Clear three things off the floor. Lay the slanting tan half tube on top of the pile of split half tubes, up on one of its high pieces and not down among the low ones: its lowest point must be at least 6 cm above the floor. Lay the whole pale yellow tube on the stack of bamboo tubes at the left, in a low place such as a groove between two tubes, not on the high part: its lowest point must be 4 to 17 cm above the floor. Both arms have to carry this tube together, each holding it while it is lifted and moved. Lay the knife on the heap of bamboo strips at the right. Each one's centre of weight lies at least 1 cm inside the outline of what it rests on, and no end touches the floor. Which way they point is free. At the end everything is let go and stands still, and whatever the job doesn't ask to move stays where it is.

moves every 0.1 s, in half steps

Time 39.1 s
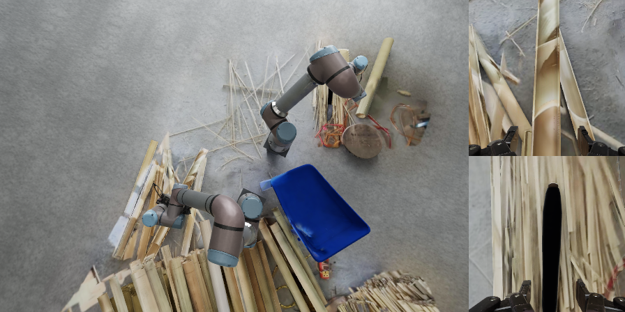C580 R681874441500600500599500487056 L406854242511597522590500457070

R500432500 L500430500
R500456500 L500456500
R500476500 L498474501
R501488502 L498486501
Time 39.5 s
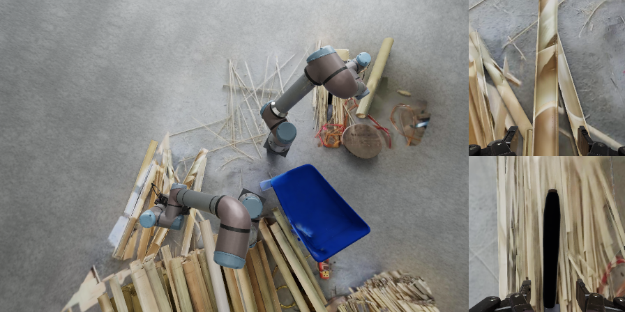C580 R681867441500600500599500487056 L406848242511597522590500457070

R501494502 L498492501
R503496501 L498494501
hold
hold
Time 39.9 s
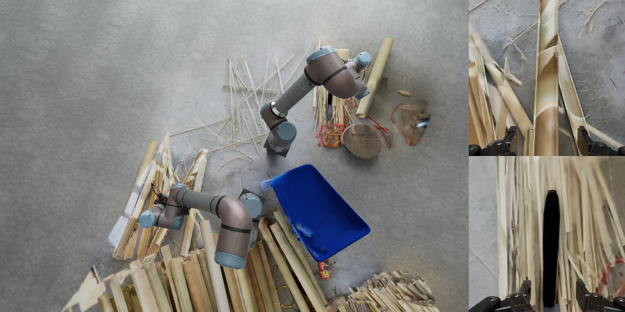C580 R681867441500600500599500487056 L406847242510597522590500457070

hold
hold
hold
hold
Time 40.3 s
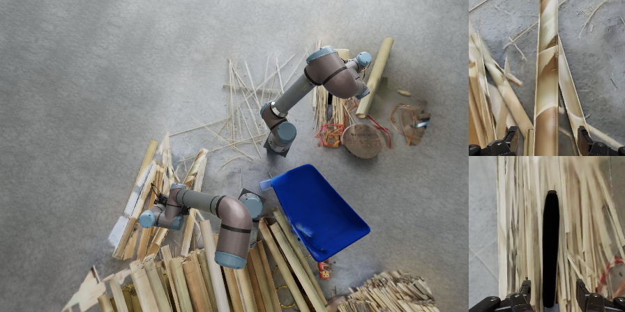C580 R681867441500600500599500487056 L406847242510597522590500457070

hold
hold
hold
hold
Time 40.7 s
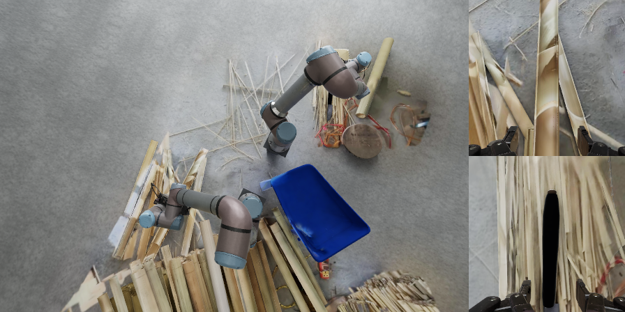C580 R681867441500600500599500487056 L406847242510597522590500457070

hold
hold
hold
hold
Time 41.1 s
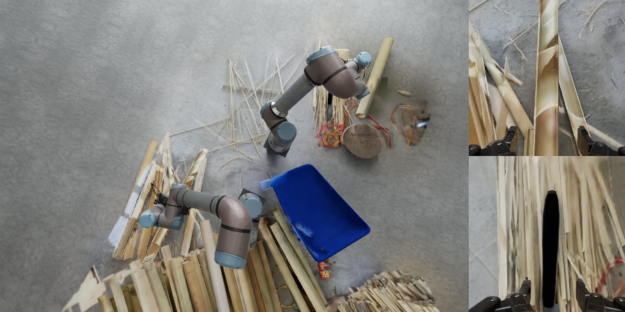C580 R681867441500600500599500487056 L406847242510597522590500457070

done
